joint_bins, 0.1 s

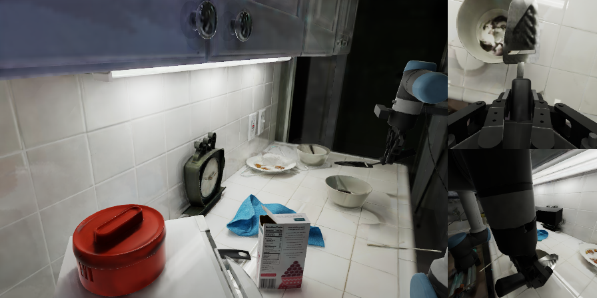R joints -271 -86 97 -103 -85 -88, 525 142 161, 2 8 -100, 100 -6 2, 26. Camera -467 455 500, 91 23 -34, 25 -97 2

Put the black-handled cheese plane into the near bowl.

130 127 128 130 125 125 1
